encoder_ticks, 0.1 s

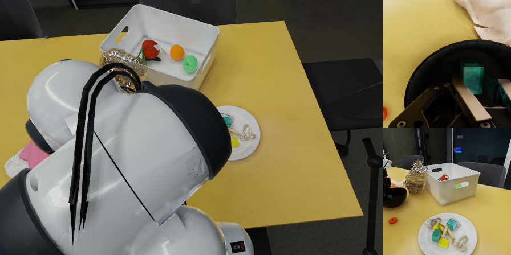R joints -2 0 28 -144 0 144 85, 417 205 58, 0 0 -100, 86 51 0, 37. Camera -7 -8 820, 47 -9 -88, -19 -98 0
2029,2043,2364,413,2053,3689,3013,37

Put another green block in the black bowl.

2031,2042,2360,413,2057,3689,3007,37
